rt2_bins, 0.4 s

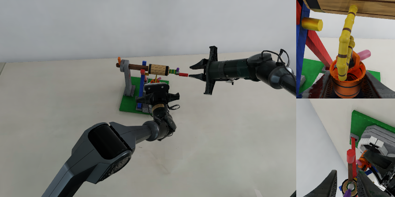R 471 -164 176, 49 63 -61, -85 19 -50, 27. L 482 -27 86, 96 4 -27, 4 -100 -1, 36. Camera -2 27 714, 56 -3 -83, -5 -100 0

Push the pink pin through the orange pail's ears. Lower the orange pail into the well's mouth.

0 128 128 128 128 128 128 185 128 128 122 128 128 128 194
